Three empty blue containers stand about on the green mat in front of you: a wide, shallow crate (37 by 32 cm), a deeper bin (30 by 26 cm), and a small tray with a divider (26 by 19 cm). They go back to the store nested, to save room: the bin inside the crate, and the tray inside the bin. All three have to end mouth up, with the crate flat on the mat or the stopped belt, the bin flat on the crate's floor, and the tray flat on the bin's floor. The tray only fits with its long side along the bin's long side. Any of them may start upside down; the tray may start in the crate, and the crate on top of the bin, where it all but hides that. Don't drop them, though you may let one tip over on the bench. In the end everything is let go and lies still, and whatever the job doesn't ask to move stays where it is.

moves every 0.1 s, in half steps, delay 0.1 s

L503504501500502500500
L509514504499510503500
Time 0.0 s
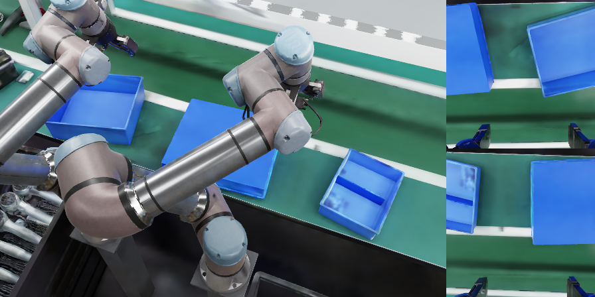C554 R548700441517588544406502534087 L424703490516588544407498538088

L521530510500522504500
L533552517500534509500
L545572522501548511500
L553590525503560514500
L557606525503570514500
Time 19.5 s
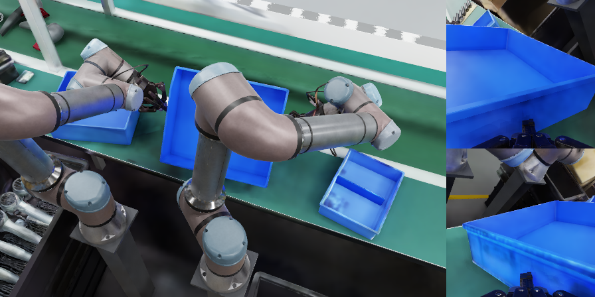C554 R546761450426567504453444568000 L456760478568571483432554451000

R492524497450530507500 L505524493454456520500
R492528497450530507500 L506526495455456522500
R492530497449530505500 L505530493455454522500
R492530497452528506500 L507532492458456523500
R492530497455528504500 L507532492462458521500
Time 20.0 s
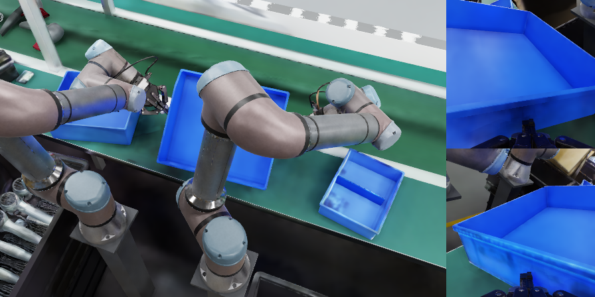C554 R546765449425566499467463587000 L456764477564575482441532426000

R493530499457526504500 L508532494463460521500
R493532499459524503500 L508530494466462521500
R493534499459522503500 L510532493468460521500
R493534499460522504500 L510532493469460522500
R491536500462522504500 L510534493469460522500
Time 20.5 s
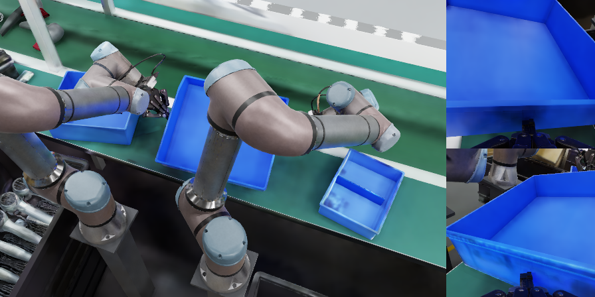C554 R546770448423564495480484597000 L456769477559578481457510410000

R491536500462522504500 L508534494469458522500
R491536500461522502500 L508536494469458522500
R491538500461522502500 L506538495467456523500
R491538500461522502500 L506538495470456524500
R491538500462520501500 L506536495470456524500
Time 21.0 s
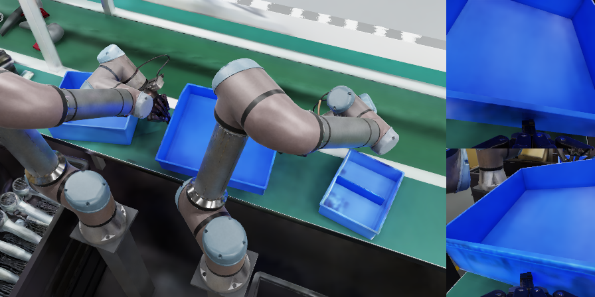C554 R546775448422562491492504600000 L456774476553582480478491403000

R489530501470516502500 L506528495476464519500
R489528501471514501500 L506528495479466515500
R489528501474512502500 L506526495479468511500
R489526501474512502500 L507526496479470508500
R489520501480510501500 L507520496483476506500
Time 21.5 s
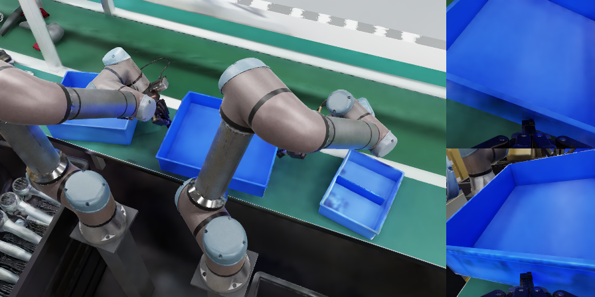C554 R546780448421560488501520598000 L456779476549585479499477403000

R489518501481510503500 L507518496485478505500
R490518503483508502500 L507516496485480505500
R490518503483508502500 L507516496485480505500
R490518503484508499500 L507516496485480505500
R490516503485506501500 L506516495487482504500
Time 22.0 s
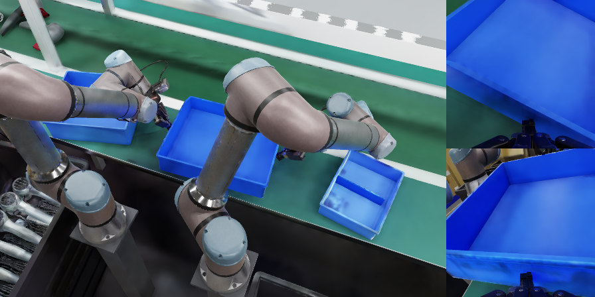C554 R546783448420559487506529595000 L456782476548585478512469406000

R490514503487506500500 L506514495488484504500
R489514501489504501500 L506512495490486503500
R489512501489504501500 L507512496492490502500
R490510503492504502500 L507510496494490501500
R490510503492504502500 L507510496494492501500
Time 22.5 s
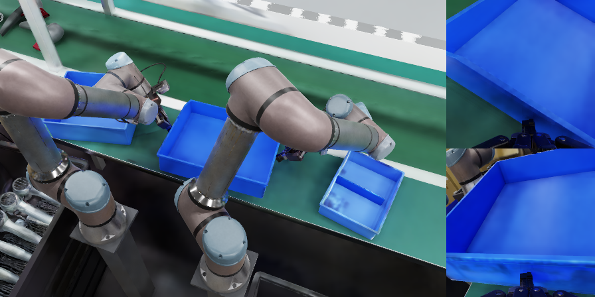C554 R546786448420558485509535593000 L455785476548585478521464409000

R490508503494502501500 L507508496494494501500
R489508501494502501500 L507508496496494500500
R489508501 L507506496496494500500
R489508501495502503500 L507506496496494500500
R489508501495502503500 L507506496496494500500
